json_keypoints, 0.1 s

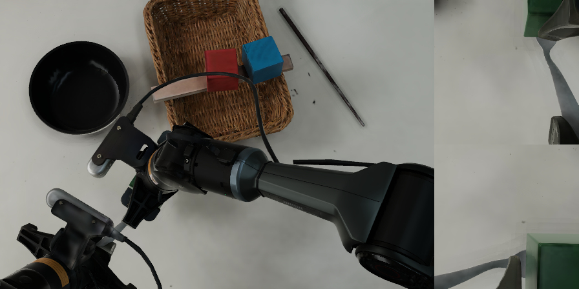R 290 80 88, 20 25 -95, 77 -64 0, 72. L 192 157 127, 39 -33 -86, -63 -77 1, 16. Camera 38 20 913, 33 -5 -94, -15 -99 0
{"right": {"points": [265.7, 49.5, 201.7, 255.0, 108.8, 88.3, 325.6, 50.6, 88.1]}, "left": {"points": [144.7, 196.4, 229.4, 180.7, 143.0, 126.6, 203.5, 170.8, 126.4]}}

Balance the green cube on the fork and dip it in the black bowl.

{"right": {"points": [264.9, 49.3, 202.7, 253.5, 108.3, 89.0, 324.6, 49.3, 88.8]}, "left": {"points": [144.7, 196.4, 229.4, 185.8, 149.2, 126.6, 198.4, 164.6, 126.4]}}
